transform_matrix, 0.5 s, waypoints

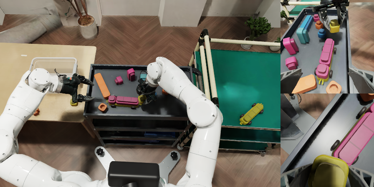R 486 -23 194, -20 28 -94, 80 60 1, 44. L 466 239 298, 16 -77 -62, -99 -17 -4, 67. Camera 8 -3 1199, 45 0 -89, 4 -100 3
right matrix: -0.570 0.797 -0.197 0.486 0.747 0.603 0.280 -0.023 0.342 0.012 -0.940 0.194; gripper: 0.044
left matrix: 0.072 -0.985 0.156 0.466 -0.614 -0.167 -0.771 0.239 0.786 -0.040 -0.617 0.298; gripper: 0.067

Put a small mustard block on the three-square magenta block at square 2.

right matrix: -0.322 0.942 -0.097 0.502 0.882 0.336 0.331 0.081 0.344 0.021 -0.939 0.190; gripper: 0.000
left matrix: 0.073 -0.985 0.156 0.466 -0.614 -0.167 -0.771 0.239 0.786 -0.040 -0.617 0.298; gripper: 0.068
